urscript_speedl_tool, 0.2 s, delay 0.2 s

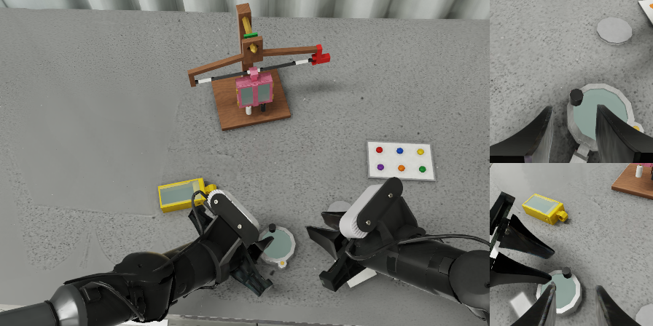R 85 598 213, -67 55 49, 67 18 72, 26. L -13 664 225, 56 66 50, 66 0 -75, 30. Camera 715, -4 88 47, 100 4 0

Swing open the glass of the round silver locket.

speedl(in_tool([-0.012, -0.031, 0.128, 0.10, -0.29, -0.31]), a=5) # right
rq_move(191) # right
speedl(in_tool([-0.021, -0.005, -0.018, -0.56, 0.17, 0.30]), a=5) # left
rq_move(180) # left
